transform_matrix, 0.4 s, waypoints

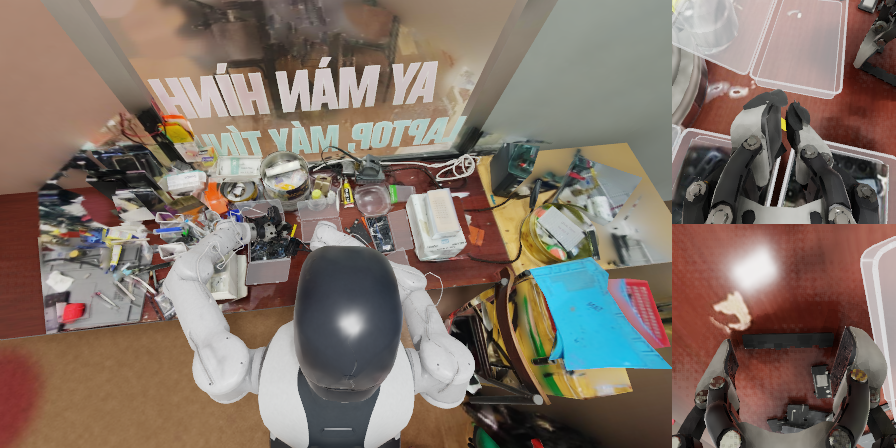R 417 82 8, 4 18 -98, 97 -23 0, 85. L 518 195 60, 30 -83 -46, -94 -34 0, 0. Camera 13 7 1237, 41 0 -91, 1 -100 1
right matrix: 0.223 0.974 0.039 0.417 0.958 -0.226 0.176 0.082 0.181 -0.002 -0.984 0.008; gripper: 0.085
left matrix: 0.158 -0.941 0.298 0.518 -0.437 -0.337 -0.834 0.195 0.885 0.001 -0.465 0.060; gripper: 0.000

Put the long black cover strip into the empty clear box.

right matrix: 0.226 0.973 0.037 0.417 0.959 -0.229 0.169 0.079 0.173 -0.003 -0.985 0.007; gripper: 0.071
left matrix: 0.157 -0.942 0.298 0.518 -0.438 -0.336 -0.834 0.195 0.885 0.000 -0.465 0.060
